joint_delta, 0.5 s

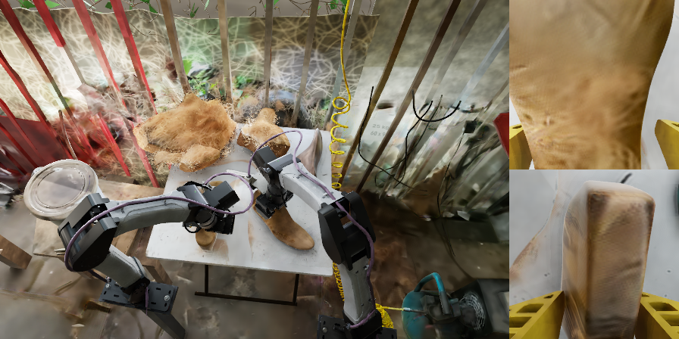R joints 41 120 96 -60 -2 -16, 316 -26 60, 5 9 -99, 84 -55 -1, 50. L joints -44 84 51 -46 -15 -45, 227 149 66, 31 6 -95, 5 -100 -4, 92. Camera -206 -70 1028, 56 11 -82, 19 -98 0

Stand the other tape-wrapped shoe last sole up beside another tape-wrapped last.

R515379405580523416458 L470440590354502468501
